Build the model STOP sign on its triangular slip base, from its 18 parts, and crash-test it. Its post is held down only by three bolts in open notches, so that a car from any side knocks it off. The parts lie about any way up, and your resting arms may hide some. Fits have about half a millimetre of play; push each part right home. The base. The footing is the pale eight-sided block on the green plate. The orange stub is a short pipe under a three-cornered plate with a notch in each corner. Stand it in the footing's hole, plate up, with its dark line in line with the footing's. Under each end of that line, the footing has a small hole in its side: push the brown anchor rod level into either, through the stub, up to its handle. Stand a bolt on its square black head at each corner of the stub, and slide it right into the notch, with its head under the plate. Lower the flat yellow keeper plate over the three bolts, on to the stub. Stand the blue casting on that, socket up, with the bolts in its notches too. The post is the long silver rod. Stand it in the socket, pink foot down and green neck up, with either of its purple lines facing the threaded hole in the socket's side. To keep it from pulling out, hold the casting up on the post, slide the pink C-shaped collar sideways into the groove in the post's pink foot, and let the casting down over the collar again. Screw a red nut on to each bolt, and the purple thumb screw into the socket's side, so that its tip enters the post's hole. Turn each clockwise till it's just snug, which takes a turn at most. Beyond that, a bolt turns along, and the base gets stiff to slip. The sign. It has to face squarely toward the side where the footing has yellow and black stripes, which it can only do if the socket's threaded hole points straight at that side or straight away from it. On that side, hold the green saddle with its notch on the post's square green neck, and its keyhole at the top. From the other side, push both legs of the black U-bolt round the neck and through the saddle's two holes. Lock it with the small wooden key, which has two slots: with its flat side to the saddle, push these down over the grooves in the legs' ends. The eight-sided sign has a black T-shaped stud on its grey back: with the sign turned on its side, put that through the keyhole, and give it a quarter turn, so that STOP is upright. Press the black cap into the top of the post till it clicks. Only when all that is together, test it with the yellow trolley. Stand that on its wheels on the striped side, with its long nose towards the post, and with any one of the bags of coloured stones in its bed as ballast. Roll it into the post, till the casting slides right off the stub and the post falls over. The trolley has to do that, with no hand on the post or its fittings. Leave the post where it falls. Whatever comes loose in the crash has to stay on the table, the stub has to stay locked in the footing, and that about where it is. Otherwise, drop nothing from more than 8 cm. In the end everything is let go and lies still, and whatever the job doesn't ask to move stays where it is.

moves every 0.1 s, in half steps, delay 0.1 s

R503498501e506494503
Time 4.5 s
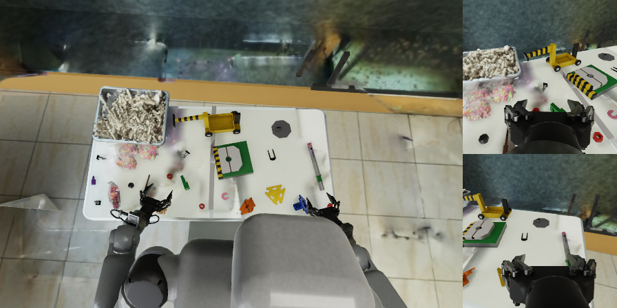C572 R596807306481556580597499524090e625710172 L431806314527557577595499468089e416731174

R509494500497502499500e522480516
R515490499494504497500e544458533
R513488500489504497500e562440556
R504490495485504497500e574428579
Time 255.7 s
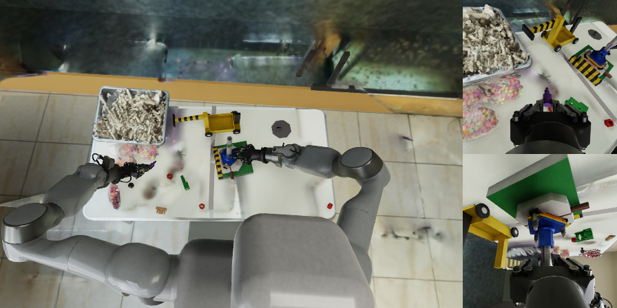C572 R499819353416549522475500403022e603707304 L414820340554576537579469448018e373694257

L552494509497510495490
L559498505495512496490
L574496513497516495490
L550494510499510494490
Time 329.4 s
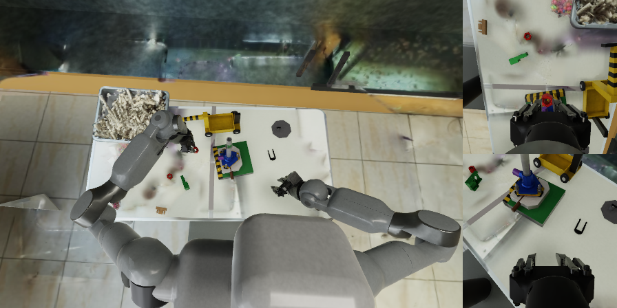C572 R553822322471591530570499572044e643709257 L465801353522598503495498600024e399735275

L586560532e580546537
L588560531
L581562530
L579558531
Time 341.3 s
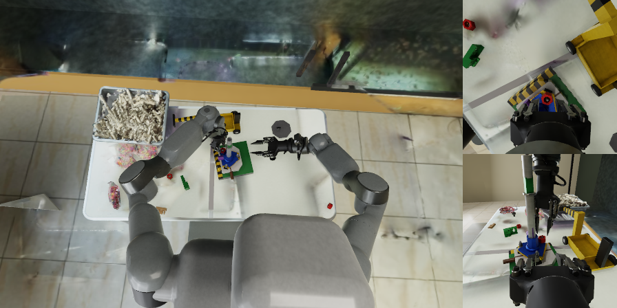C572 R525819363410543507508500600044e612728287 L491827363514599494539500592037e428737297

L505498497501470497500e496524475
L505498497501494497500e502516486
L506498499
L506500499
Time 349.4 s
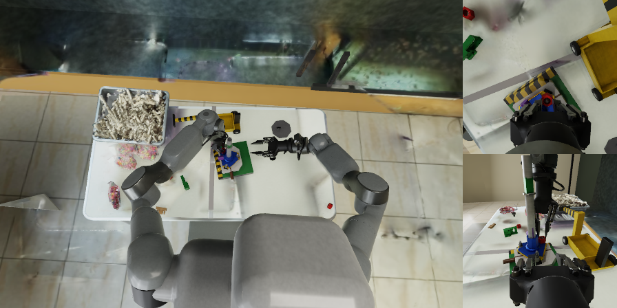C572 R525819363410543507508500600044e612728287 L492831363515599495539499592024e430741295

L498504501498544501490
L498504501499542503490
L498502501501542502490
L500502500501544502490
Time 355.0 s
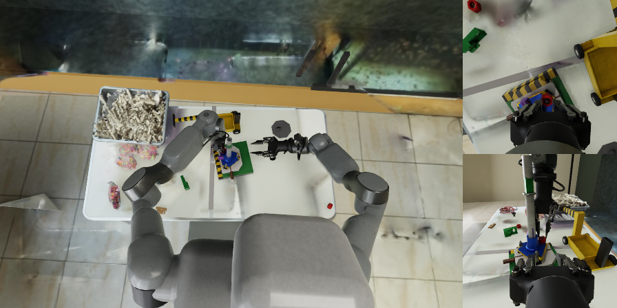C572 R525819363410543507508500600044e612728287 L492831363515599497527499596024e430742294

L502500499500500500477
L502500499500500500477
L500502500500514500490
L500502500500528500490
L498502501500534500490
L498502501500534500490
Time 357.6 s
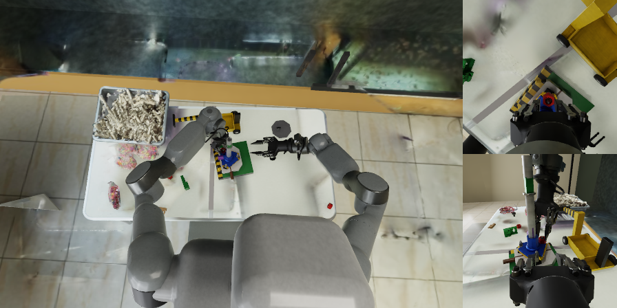C572 R525819363410543507508500600044e612728287 L492832363513599491561500579031e432739298

L500488504
L500480504
L499478503
L501480502
L501488502
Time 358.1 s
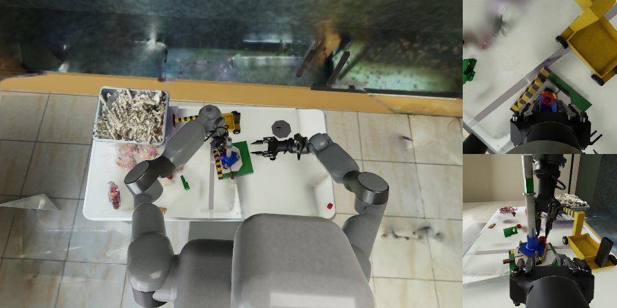C572 R525819363410543507508500600044e612728287 L492829363513599491561499579031e432738298

L501494502
hold
hold
L490470498501502502506
L483438498505506504506
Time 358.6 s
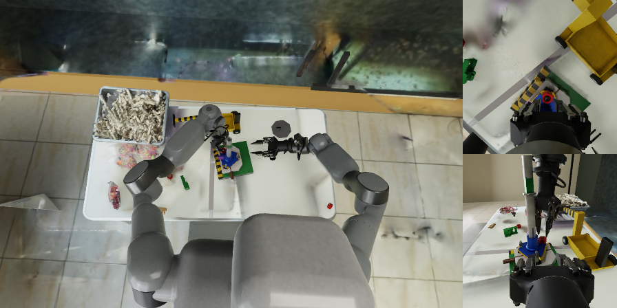C572 R525819363410543507508500600044e612728287 L492827363512599491561500579032e430737298

L455426487519520510505
L433430467528532515500
L411464440527534518500e375454450
L408488431525534514500e378446442
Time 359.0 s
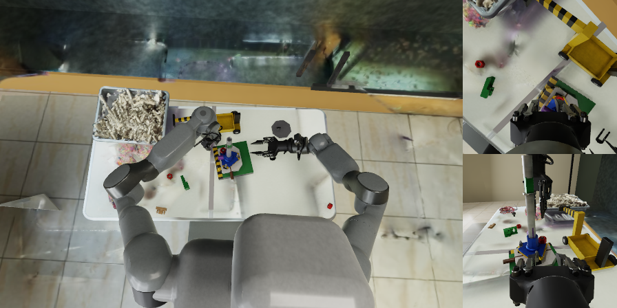C572 R525819363410543507508500600044e612728287 L479815360503600503572495570037e415733293

L394512426523530515500
L393522424521528514500
L398536420518528513500
L398540424518526513500
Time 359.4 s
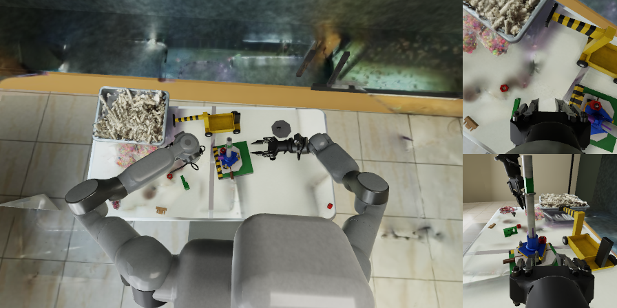C572 R525819363410543507508500600044e612728287 L457817347495597522585493553037e393723278

L401554425518526513500
L406564427519528515500
L414588434522530516500
L425604442523532518500
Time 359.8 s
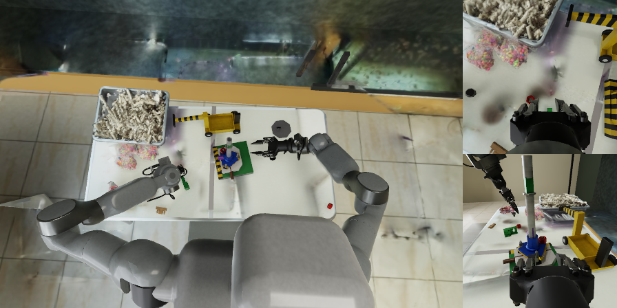C572 R525819363410543507508500600044e612728287 L437827336491591540594495534037e381716262

L447592462511518512500
L469570487503506505500
L491538514
L492528502
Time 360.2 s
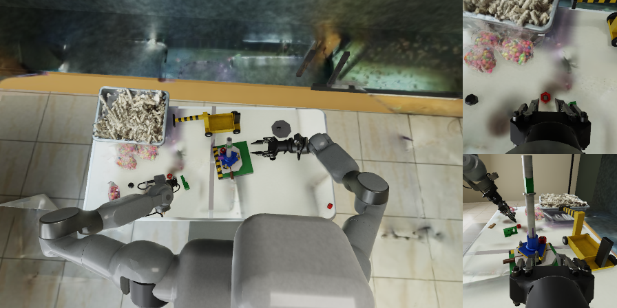C572 R525819363410543507508500600044e612728287 L428842332490587549598498522037e380718258

L496514500
L499506498
L501504497
L503504496
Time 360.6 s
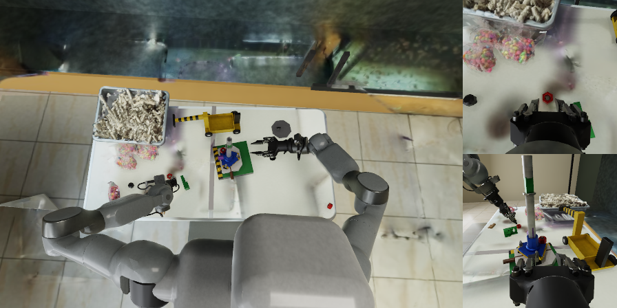C572 R525819363410543507508500600044e612728287 L427844332490587549597499522037e381719259

L503502496
L503502496
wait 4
L499510503500502500500
L499516507
L495518507
L496512505
L496510505
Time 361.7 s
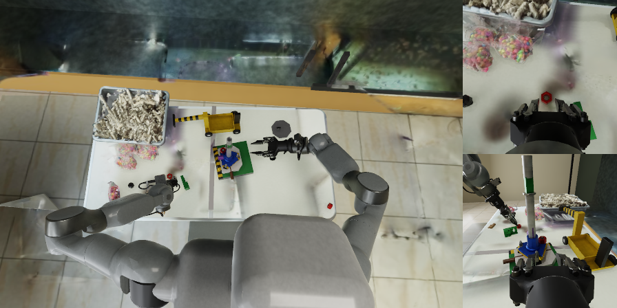C572 R525819363410543507508500600044e612728287 L428847333491587549598499521037e382721260

L496510505
L497512506
L495512507
L496508505
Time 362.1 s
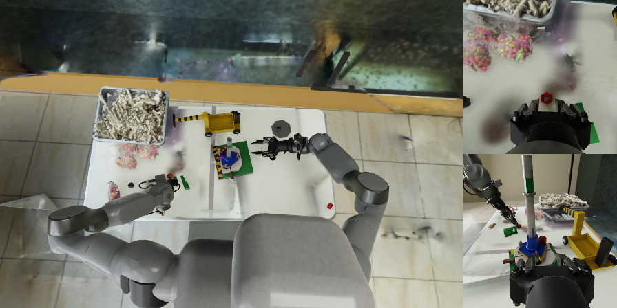C572 R525819363410543507508500600044e612728287 L427849334491587549598499521037e383722260

L496504502501500502463
L498500501501500502463
L499500498498500501475
L497500499498500501477
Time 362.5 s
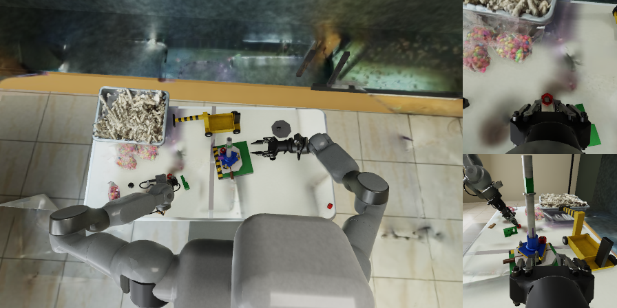C572 R525819363410543507508500600044e612728287 L427850335490586549598499521024e383723261

L497500499500500500477
L497500499500500500477
hold
hold
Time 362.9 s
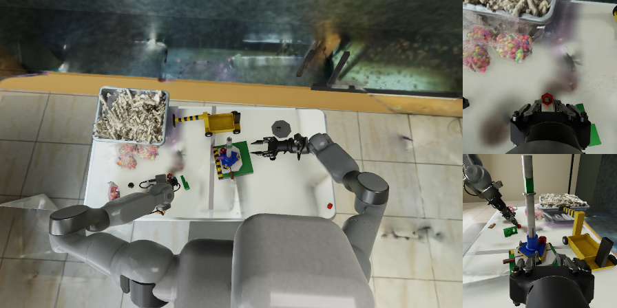C572 R525819363410543507508500600044e612728287 L427850335490586549598499521024e383722260

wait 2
L503470501
L504438503
L536420513502496499490
L566422518504492498490
L598432519503494496490
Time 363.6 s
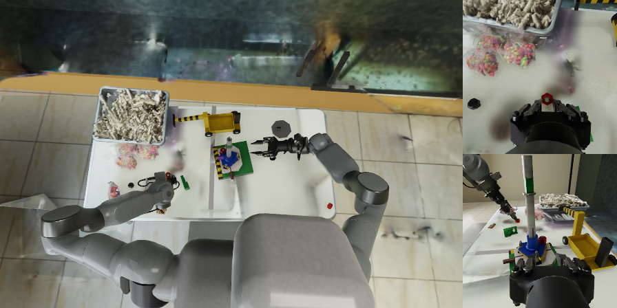C572 R525819363410543507508500600044e612728287 L429839335487587548597501524024e381719260

L605442520503496496490
L613450523503496496490
L609456520
L615458522503496496490
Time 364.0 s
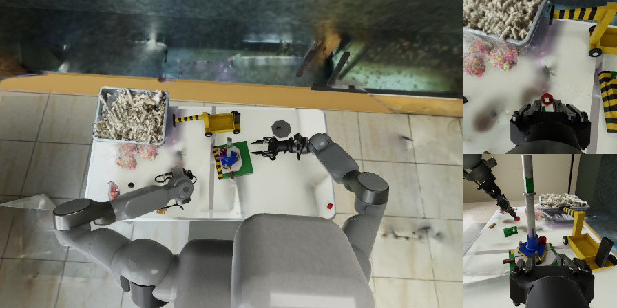C572 R525819363410543507508500600044e612728287 L448829337486587548596501528024e387725267

L610460522
L612462521501496497490
L608464521502494499490
L610468522502494499490
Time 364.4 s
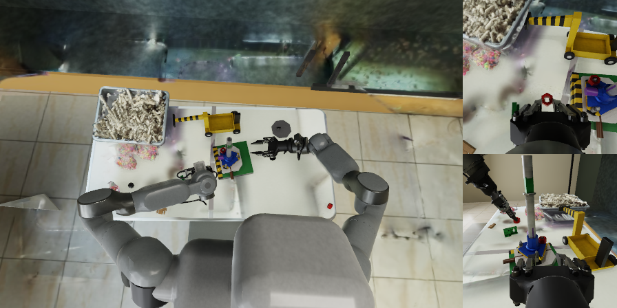C572 R525819363410543507508500600044e612728287 L470822340485587547595500531024e399734277

L608472521501494497490
L601488522501492497490
L597506522502490499490e594518555
L559526514503494501490e564506541
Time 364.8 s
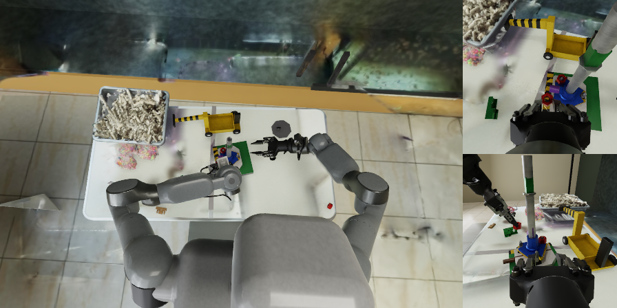C572 R525819363410543507508500600044e612728287 L491819343483587546594499535024e416741286

L523536510
L500534504
L505520502
L504508503e506492512
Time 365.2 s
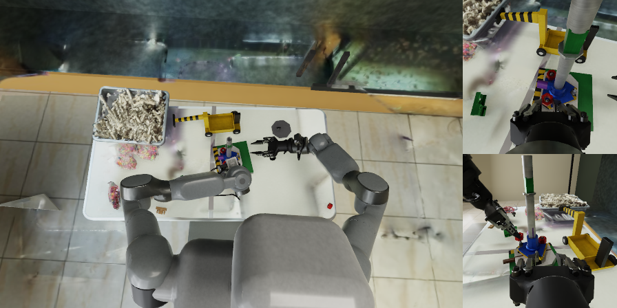C572 R525819363410543507508500600044e612728287 L496825344482587547593500536024e424742291

L504502503e504490512
L505496504
L505498504
L504498503
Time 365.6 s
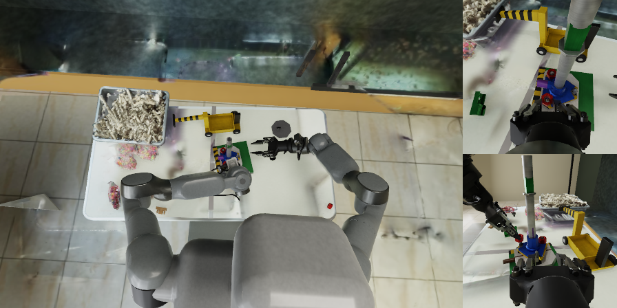C572 R525819363410543507508500600044e612728287 L496825344482587547593500537024e424741292

L504498503
L504498503
L503498501
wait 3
L499502503
L499506503502498499490
L498508501
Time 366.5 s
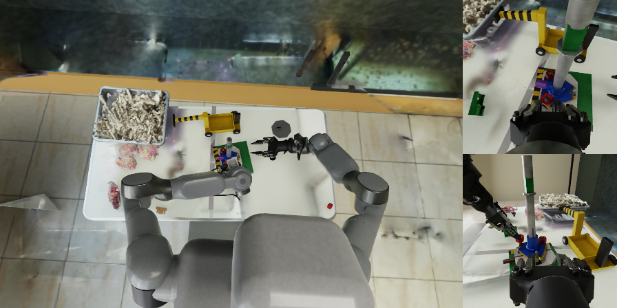C572 R525819363410543507508500600044e612728287 L497825345482586547593499537024e424741292

L501510497e505488513
L501510497e506484520
L499506503
L497508499
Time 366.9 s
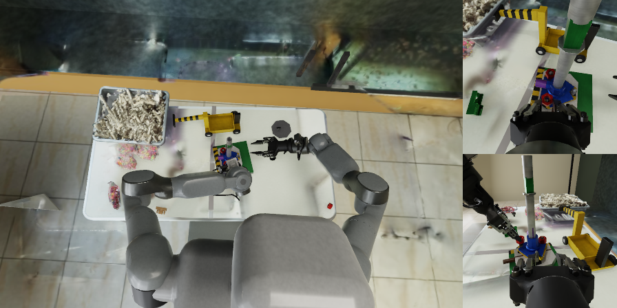C572 R525819363410543507508500600044e612728287 L497827345482586548593499537024e425739294

L499508498
L499510498e506488515
L500510496e507484519
L498506501
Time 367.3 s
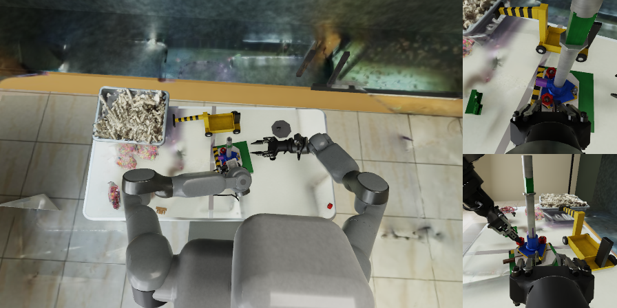C572 R525819363410543507508500600044e612728287 L497828345482586547593499538024e425738295

L500508500
L500508500
L501508497e507488514
L501510497e509484518
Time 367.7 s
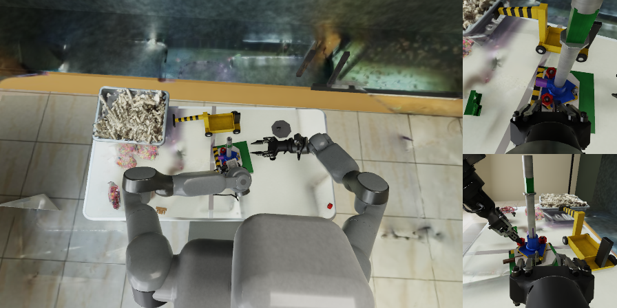C572 R525819363410543507508500600044e612728287 L497829345482586548593499538024e425737296

L500506500
L500506500
L500500500
hold
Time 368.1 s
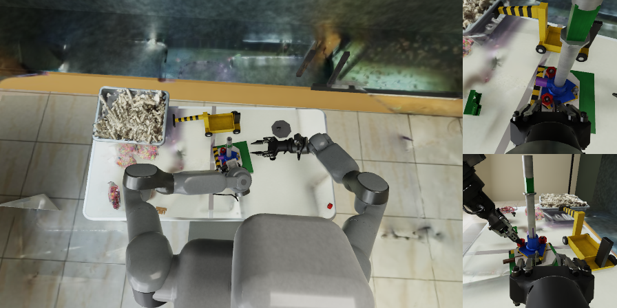C572 R525819363410543507508500600044e612728287 L497830345482586548593499538024e426735298

hold
hold
L500502500500520500490
L500502500500540500490
L499504498500548500490
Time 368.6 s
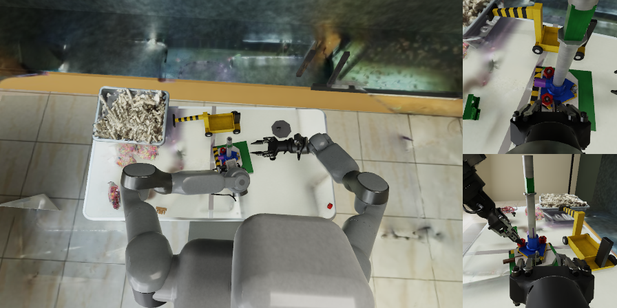C572 R525819363410543507508500600044e612728287 L497830346486586549596499528024e424733298

L498504496500548500490
L500504496500548500490
L500504496498548501490
L500502496498546501490
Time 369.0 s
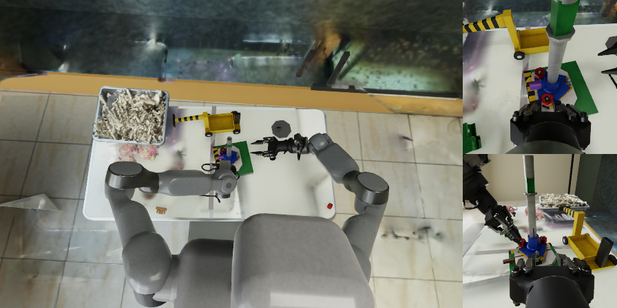C572 R525819363410543507508500600044e612728287 L497830346504586551600499493024e414726298

L500502496497546499490
L500502496497548499490
L498504496500548500490
L497502499500546500490
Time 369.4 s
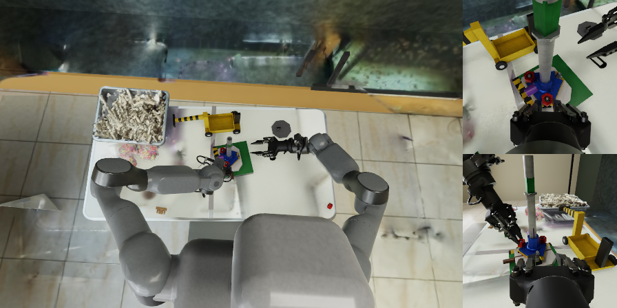C572 R525819363410543507508500600044e612728287 L498830346522586546591499459024e408718298

L494502501498546501490
L493502504499546503490
L493502504501546502490
L493502504501546502490
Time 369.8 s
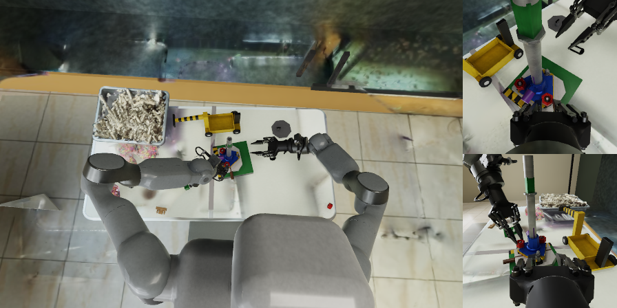C572 R525819363410543507508500600044e612728287 L498830345536586535572498430024e405710300

L491502505501544502490
L493502504501544502490
L494502505498546501490
L494502505498546501490
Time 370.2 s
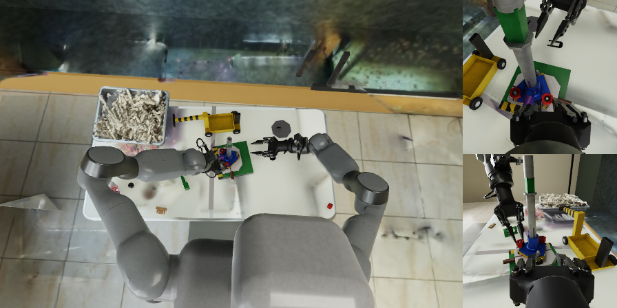C572 R525819363410543507508500600044e612728287 L498830345546586521544498410024e406704303

L494504505501546502490
L494504505501526502490
L494504505501506502490
hold
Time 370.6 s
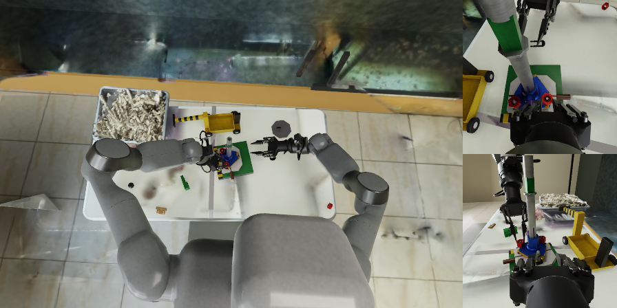C572 R525819363410543507508500600044e612728287 L498830345549587509521498402024e410700307

hold
L498502501500500500514
L498502501500500500507
L498502501500500500506
hold
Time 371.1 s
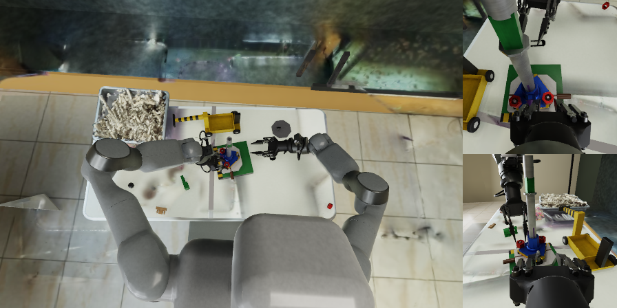C572 R525819363410543507508500600044e612728287 L497830345549587509521498402031e410700307

hold
hold
L500490500
L500482500
L501478502
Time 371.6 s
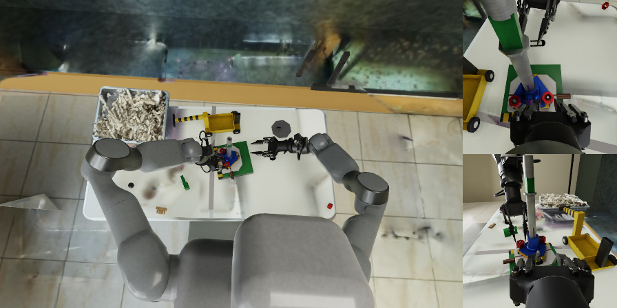C572 R525819363410543507508500600044e612728287 L497830345549587509521498402031e410700306

L502480499
L502488499500470500506
L502494499500440500506
L508498485499432498505
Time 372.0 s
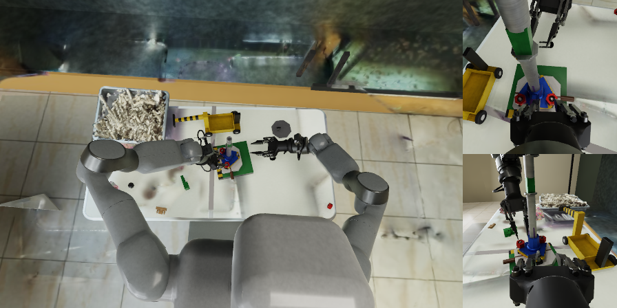C572 R525819363410543507508500600044e612728287 L496827347546587518536500407034e407700305

L511496487498432496500
L513494486498432496500
L512496489499432498500
L512496489499432498500
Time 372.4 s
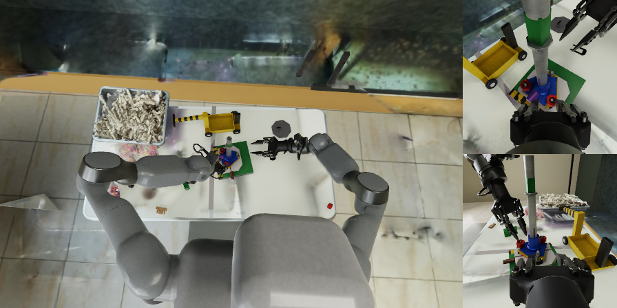C572 R525819363410543507508500600044e612728287 L495827347531587539578500437036e404710299

L515496490500432496500
L514496493501432497500
L512498492499430498500
L512496496499430498500
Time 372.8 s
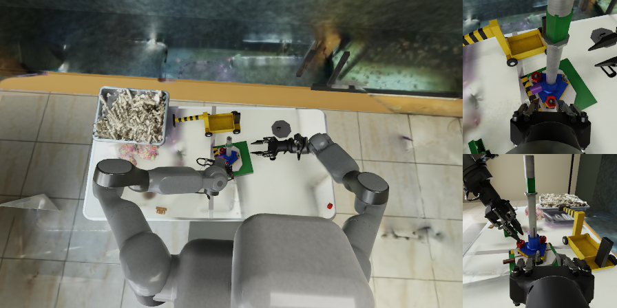C572 R525819363410543507508500600044e612728287 L496827346508586550599500484036e411722298

L506498499499430498500
L507500501499430498500
L504500500500430500500
L502500504500430500500
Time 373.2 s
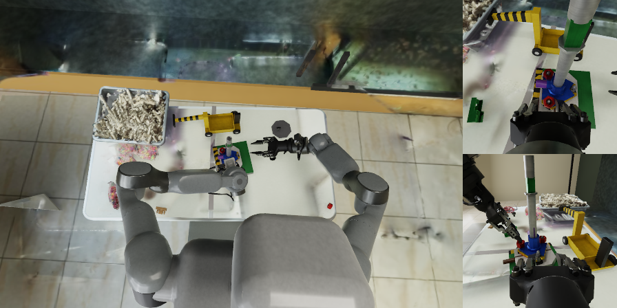C572 R525819363410543507508500600044e612728287 L496826345483586547594499535036e424732300

L501502502500430500500
L500502504500458500500e552464545
L497490520504492503500
L493500504
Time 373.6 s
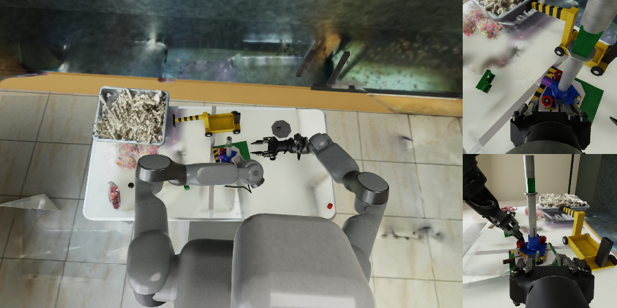C572 R525819363410543507508500600044e612728287 L497826345467587538574499567037e437731305

hold
hold
hold
L504506498500522500500
L507512496500542500500
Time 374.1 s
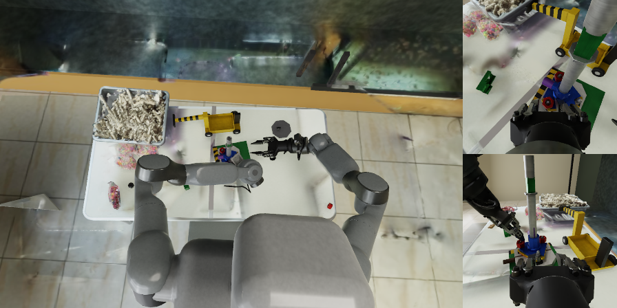C572 R525819363410543507508500600044e612728287 L497827345468587539576499564037e436731305

L503516492500528500500
L502514495500508500500
L502510499e509492509
L500508500e508488512
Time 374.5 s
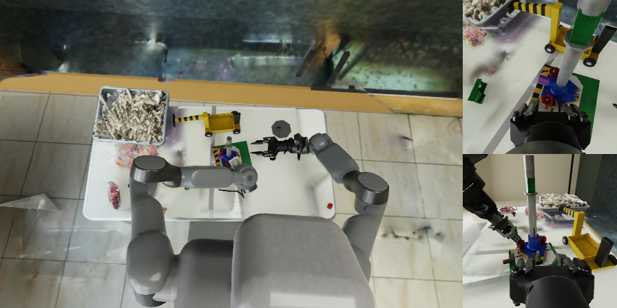C572 R525819363410543507508500600044e612728287 L497829344475587543585499552037e433730304

L500500504503500501464
L502500504500500500464
L503500501500500500475
L502500499500500500476
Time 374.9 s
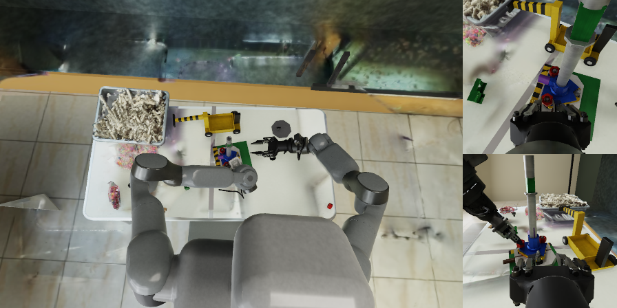C572 R525819363410543507508500600044e612728287 L497830345475586543586499552025e433729306

L502500499500500500476
L500500500500500500476
L502502499500520500490
L502504499500538500490
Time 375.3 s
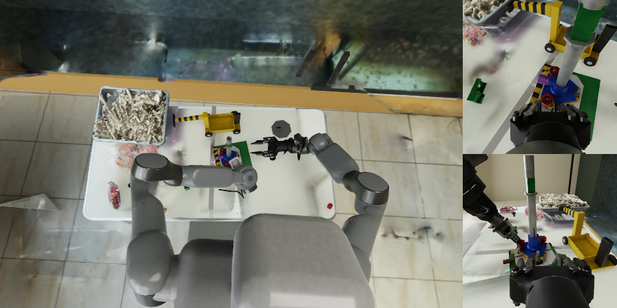C572 R525819363410543507508500600044e612728287 L497830345476586544587499550025e433728306

L497504499500546500490
L497504499498546501490
L497504499498546501490e463462506
L497504499500546500490e464460505
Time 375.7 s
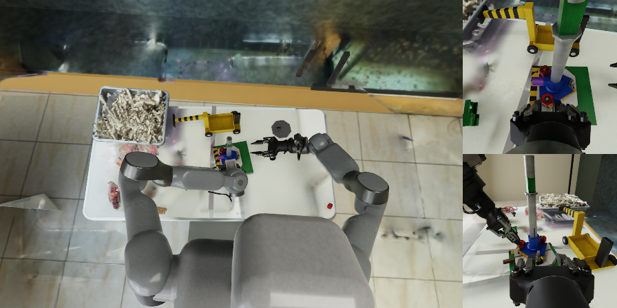C572 R525819363410543507508500600044e612728287 L498830345490587549598500520025e425724306

L497504499500546500490
L497504499499546498490
L497504499499546498490
L497504499500544500490
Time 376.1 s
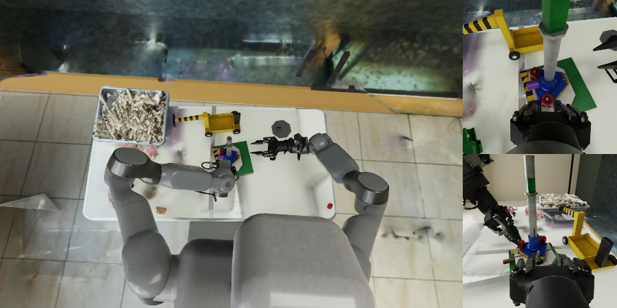C572 R525819363410543507508500600044e612728287 L498830345507587549599499486025e418716306

L497504499500544500490
L497504499498546501490
L497502499498546501490
L497502499498544501490
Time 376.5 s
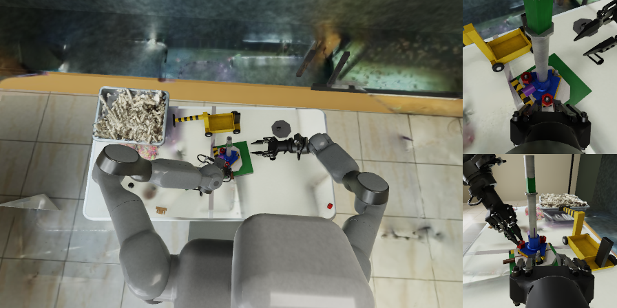C572 R525819363410543507508500600044e612728287 L498830345523587544589500455024e413708306

L497504499500544500490
L497504499500544500490
L497504499498544501490
L497502499498546501490
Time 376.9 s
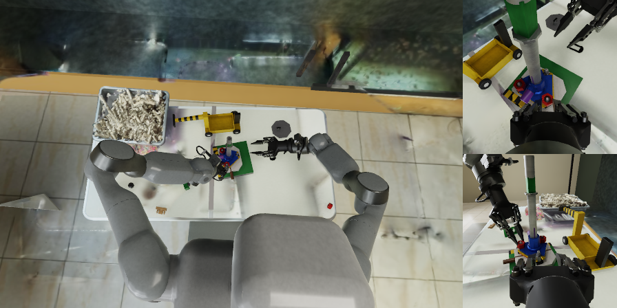C572 R525819363410543507508500600044e612728287 L498831345536587534570500428024e412702307

L497502499498546501490e504480507
L496504500498544501490e509482509
L496504502498544501490
L496504502500544500490
